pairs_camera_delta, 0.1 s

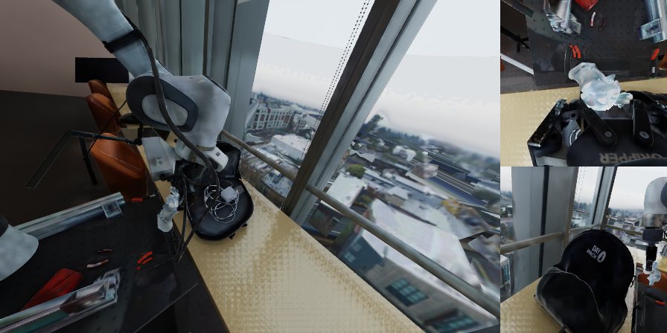R -223 104 431, -45 80 40, -57 -60 56, 62. Camera 522, 21 -85 -49

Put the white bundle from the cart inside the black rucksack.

position x=+38 y=-1 z=+24 rotation rx=+3.0 ry=-0.6 rz=+1.2 grip=-36
